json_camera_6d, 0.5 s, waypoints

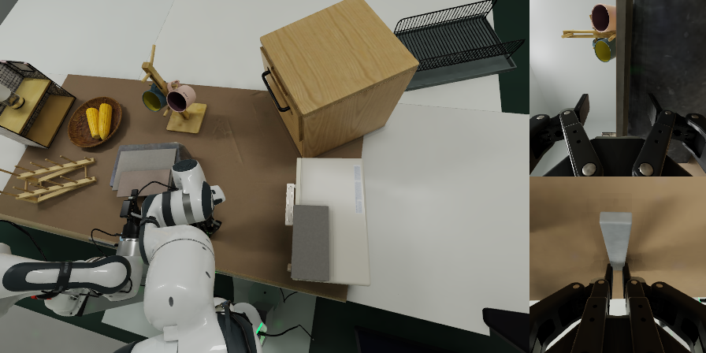R -215 214 926, 2 72 70, 96 19 -22, 14. L -447 62 899, 0 -94 34, 15 33 93, 70. Camera 921, -15 -34 -93
{"right": {"position": [-0.215, 0.214, 0.926], "rotation": [0.289, -0.672, 0.682, 0.957, 0.187, -0.222], "gripper": 0.014}, "left": {"position": [-0.447, 0.062, 0.899], "rotation": [0.989, -0.046, -0.143, 0.151, 0.333, 0.931], "gripper": 0.070}}

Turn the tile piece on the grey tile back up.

{"right": {"position": [-0.216, 0.212, 0.917], "rotation": [0.286, -0.681, 0.675, 0.958, 0.186, -0.218], "gripper": 0.034}, "left": {"position": [-0.448, 0.062, 0.898], "rotation": [0.989, -0.046, -0.143, 0.150, 0.333, 0.931], "gripper": 0.000}}
